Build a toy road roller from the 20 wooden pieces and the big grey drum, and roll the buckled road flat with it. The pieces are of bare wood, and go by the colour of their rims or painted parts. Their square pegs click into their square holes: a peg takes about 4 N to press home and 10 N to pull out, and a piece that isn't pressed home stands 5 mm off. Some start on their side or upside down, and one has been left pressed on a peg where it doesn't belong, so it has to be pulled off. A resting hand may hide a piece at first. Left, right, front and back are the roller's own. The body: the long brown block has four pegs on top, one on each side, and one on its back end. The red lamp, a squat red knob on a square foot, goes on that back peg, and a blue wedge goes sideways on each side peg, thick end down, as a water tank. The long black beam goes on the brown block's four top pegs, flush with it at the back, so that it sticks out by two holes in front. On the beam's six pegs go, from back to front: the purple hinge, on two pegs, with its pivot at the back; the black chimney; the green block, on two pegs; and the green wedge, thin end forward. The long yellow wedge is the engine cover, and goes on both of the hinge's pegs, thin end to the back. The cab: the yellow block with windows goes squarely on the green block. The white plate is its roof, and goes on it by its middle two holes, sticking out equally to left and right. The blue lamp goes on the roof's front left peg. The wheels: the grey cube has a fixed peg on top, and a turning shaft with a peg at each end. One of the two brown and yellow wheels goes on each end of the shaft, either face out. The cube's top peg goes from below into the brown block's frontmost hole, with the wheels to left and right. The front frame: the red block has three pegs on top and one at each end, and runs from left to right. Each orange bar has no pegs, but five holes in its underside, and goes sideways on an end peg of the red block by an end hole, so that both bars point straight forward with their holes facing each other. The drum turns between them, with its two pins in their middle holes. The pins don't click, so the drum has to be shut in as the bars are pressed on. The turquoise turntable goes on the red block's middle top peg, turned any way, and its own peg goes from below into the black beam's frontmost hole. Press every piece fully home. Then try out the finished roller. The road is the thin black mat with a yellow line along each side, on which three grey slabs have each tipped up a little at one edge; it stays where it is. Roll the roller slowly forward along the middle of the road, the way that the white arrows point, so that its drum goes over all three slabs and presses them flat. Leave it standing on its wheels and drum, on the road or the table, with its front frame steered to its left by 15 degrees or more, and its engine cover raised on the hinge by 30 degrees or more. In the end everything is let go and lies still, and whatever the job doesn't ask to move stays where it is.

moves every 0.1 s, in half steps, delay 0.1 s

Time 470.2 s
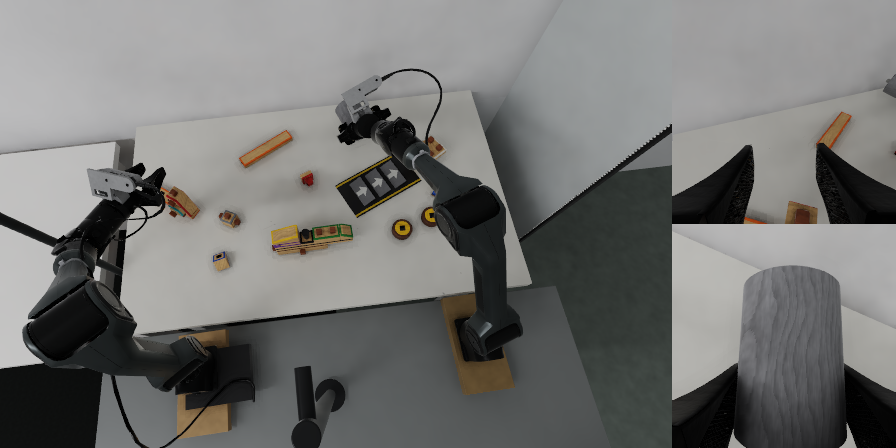C567 R508707410481576562585481549070 L395675357525530592597490477049

R422410513549466501490 L498412528522474467500
R420414505549466501490 L502412523523476465500
R416418493547462502490 L502414518524478463500
R413420486546462504490 L503414514523480462500
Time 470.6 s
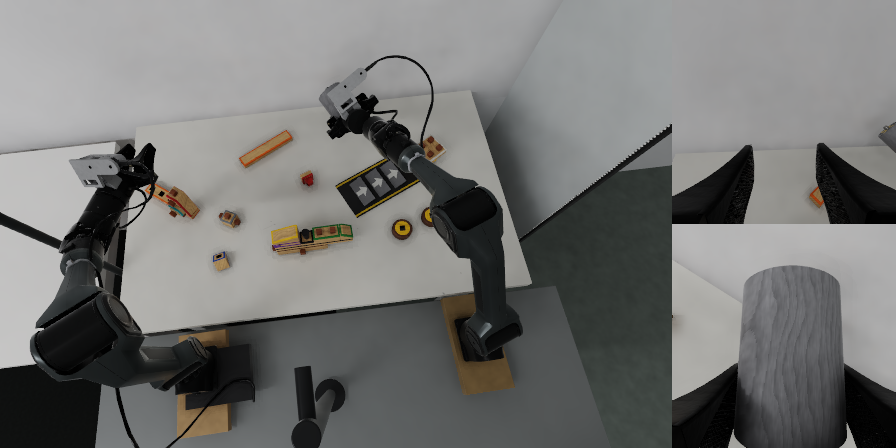C567 R499698414470560574576469556070 L394661361515514598596474489049

R408422475543460507490 L504418508521482461500
R407422467542458509490 L507420504521484461500
R407426455539456509490 L507422500522488459500
R407430446536456511490 L509424497524490461500
